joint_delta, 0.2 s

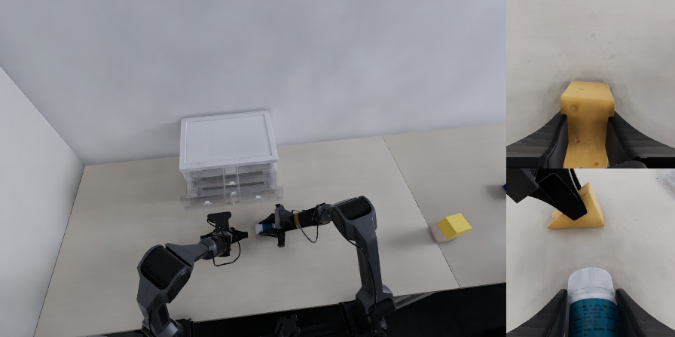R joints 8 129 -54 -79 -59 22, 320 -19 24, 8 89 -45, 99 -10 -2, 34. L joints -45 106 -43 68 21 -102, 314 121 29, 51 1 -86, -1 -100 -1, 24. Camera -109 37 1043, 57 -4 -82, -10 -99 -2

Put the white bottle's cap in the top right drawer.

R477467523474499514495 L488452507412524585495
